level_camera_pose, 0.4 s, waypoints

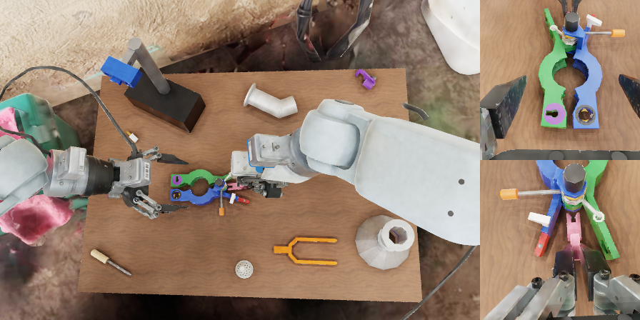R -82 854 181, -49 87 -3, -5 0 100, 8. L -193 821 177, 76 64 4, 5 -1 -100, 82. Camera 967, -11 96 26, 99 11 0
R480713295451587497495500600008 L452705294576564504505499400082

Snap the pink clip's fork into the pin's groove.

R480713295451587497495500600000 L454708294576564503505499400082
